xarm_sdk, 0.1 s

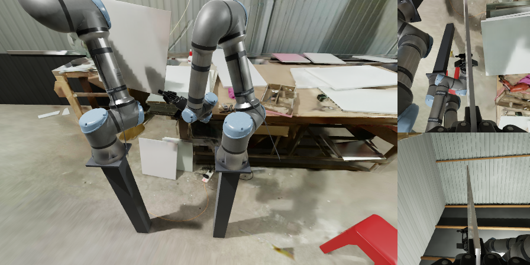R 319 93 1066, 16 89 43, -99 14 9, 6. L 392 383 1462, -15 -63 -76, 98 -17 -6, 6. Camera -571 -171 1483, 78 4 -62, 5 -100 0
right.set_servo_cartesian([318.6, 93.0, 1066.4, 12.0, 63.6, 93.0])
right.set_gripper_position(62)
left.set_servo_cartesian([392.2, 382.8, 1461.8, -175.3, 40.1, 83.5])
left.set_gripper_position(62)

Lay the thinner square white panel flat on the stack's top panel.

right.set_servo_cartesian([327.0, 76.2, 1074.2, 5.1, 67.9, 83.0])
right.set_gripper_position(1)
left.set_servo_cartesian([403.9, 392.1, 1448.3, -179.9, 44.5, 76.8])
left.set_gripper_position(4)
